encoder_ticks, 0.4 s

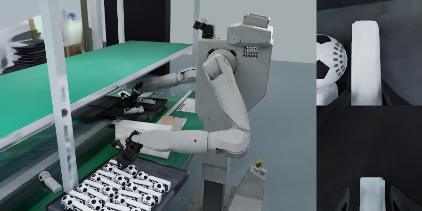R joints -51 -35 58 49 -37 -37 28, 805 -299 58, 46 29 -84, 53 -85 0, 48. L joints -39 43 34 -108 19 49 40, 370 576 118, 49 -12 -86, -25 -97 0, 29. Camera -271 1679 903, 35 -87 -34, -93 -37 0
1470,1653,2712,2607,1630,1627,2367,48,1600,2540,2433,822,2263,2604,2498,29

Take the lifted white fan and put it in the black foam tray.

1480,1589,2683,2725,1603,1561,2357,49,1563,2500,2522,762,2289,2582,2534,0
